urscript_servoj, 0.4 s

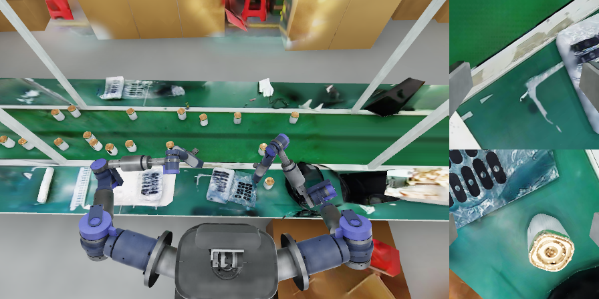R joints 139 -77 -111 -91 36 128 -10, 428 -187 136, 1 3 -100, 83 -56 -1, 90. L joints 26 57 -18 -112 -50 84 -54, 496 172 187, 35 -23 -91, -57 -82 0, 72. Camera -102 9 1404, 48 1 -88, 2 -100 1
servoj([2.4270, -1.3479, -1.9402, -1.5859, 0.6251, 2.2367, -0.1680]) # right
rq_move(1) # right
servoj([0.4615, 0.9923, -0.3210, -1.9608, -0.8780, 1.4723, -0.9463]) # left
rq_move(52) # left

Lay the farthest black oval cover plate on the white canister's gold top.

servoj([2.5225, -1.3859, -2.1245, -1.5191, 0.7256, 2.1924, -0.1912]) # right
servoj([0.4632, 0.9847, -0.3228, -1.9614, -0.8778, 1.4649, -0.9362]) # left
